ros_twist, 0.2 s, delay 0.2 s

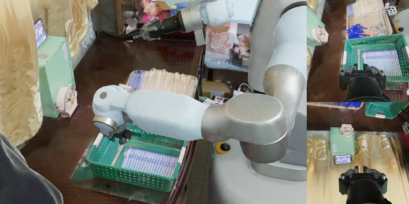R 494 84 365, 93 23 -30, -21 97 10, 16. L 468 311 126, 15 -44 -89, -98 6 -19, 21. Camera 183 1083 954, 17 -76 -63, -98 -22 0

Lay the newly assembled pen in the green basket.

finished: true
